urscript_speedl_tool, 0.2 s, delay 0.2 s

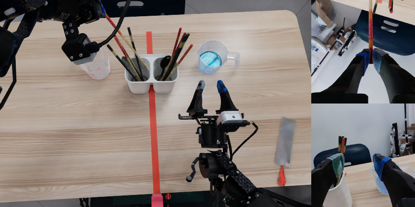R 139 555 216, -2 -22 98, 98 21 7, 39. L -108 422 314, 37 81 45, -90 43 -3, 5. Camera 754, 1 96 28, 100 -1 0

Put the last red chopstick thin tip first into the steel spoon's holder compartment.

speedl(in_tool([0.003, 0.014, -0.008, 0.00, 0.00, 0.00]), a=5) # right
rq_move(144) # right
speedl(in_tool([-0.021, -0.021, 0.009, -0.18, 0.05, 0.29]), a=5) # left
rq_move(255) # left
